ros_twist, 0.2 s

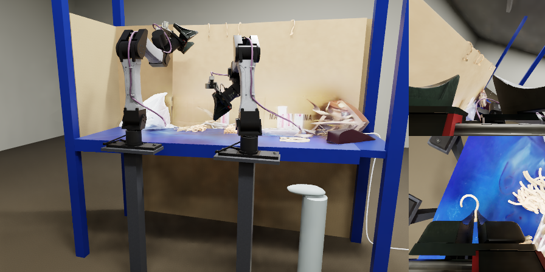R 272 -35 95, -38 68 -63, 88 47 -3, 6. L 433 123 470, 67 -48 57, -74 -48 47, 87. Camera -1009 -361 268, 94 28 -19, 28 -96 0

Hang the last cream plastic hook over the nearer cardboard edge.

right_twist: {linear: {x: 0.003, y: -0.002, z: 0.002}, angular: {x: -0.01, y: 0.02, z: 0.00}}
right_gripper: {position: 0.000}
left_twist: {linear: {x: 0.000, y: 0.000, z: 0.000}, angular: {x: 0.00, y: 0.00, z: 0.00}}
left_gripper: {position: 0.087}
